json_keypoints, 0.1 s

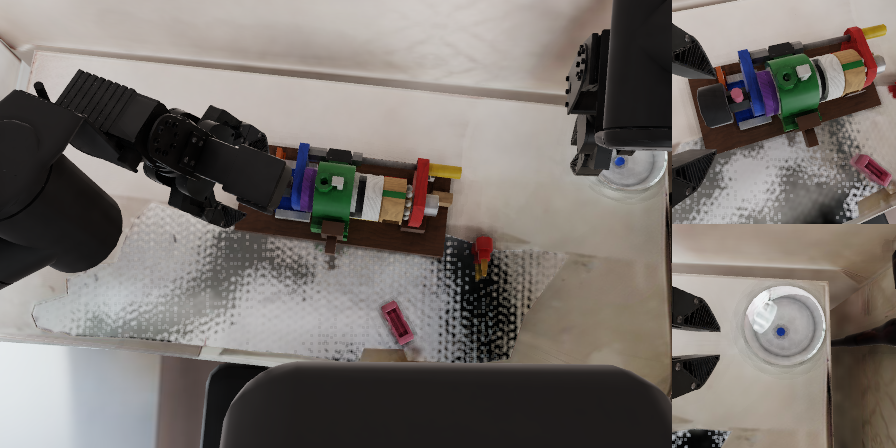R 406 -236 86, 3 -16 -99, -100 0 -3, 23. L 330 156 108, 6 -30 -95, -94 30 -16, 66. Camera 135 36 855, 21 2 -98, 9 -100 0
{"right": {"points": [401.5, -216.6, 204.6, 426.9, -235.7, 86.9, 384.3, -235.8, 85.5]}, "left": {"points": [322.5, 192.0, 221.9, 289.7, 168.8, 100.9, 370.6, 143.0, 114.5]}}

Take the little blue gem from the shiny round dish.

{"right": {"points": [405.1, -233.8, 198.9, 433.7, -253.8, 82.1, 391.3, -260.8, 80.8]}, "left": {"points": [335.2, 209.4, 217.7, 295.9, 171.8, 102.3, 380.4, 156.2, 110.9]}}
